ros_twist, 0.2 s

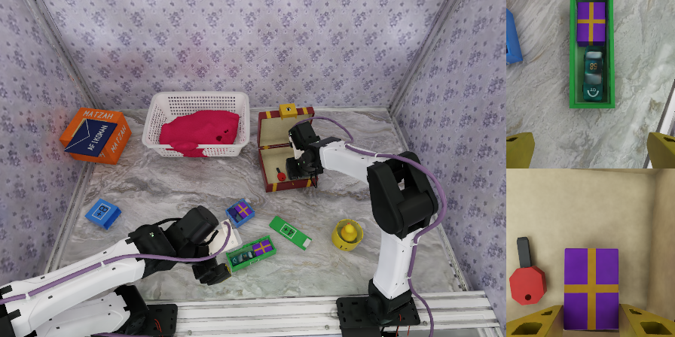R 418 -152 49, 39 3 -92, 18 -98 4, 34. L 130 95 99, 18 -46 -87, -93 -36 0, 73. Camera -122 35 848, 57 -4 -82, -4 -100 2

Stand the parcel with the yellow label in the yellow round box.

right_twist: {linear: {x: -0.213, y: -0.065, z: 0.149}, angular: {x: 0.64, y: 0.90, z: -0.71}}
right_gripper: {position: 0.023}
left_twist: {linear: {x: 0.000, y: 0.000, z: 0.000}, angular: {x: 0.00, y: 0.00, z: 0.00}}
left_gripper: {position: 0.073}
